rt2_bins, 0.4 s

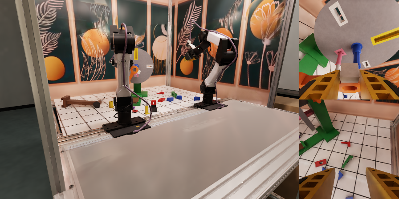R 221 -318 291, 75 21 -63, 25 -97 -2, 46. L 352 93 247, 69 -70 -18, -20 -42 88, 26. Camera -667 608 328, 80 -54 -26, -55 -83 0

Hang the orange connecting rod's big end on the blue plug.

0 128 128 128 128 128 129 128 128 128 128 127 128 128 213
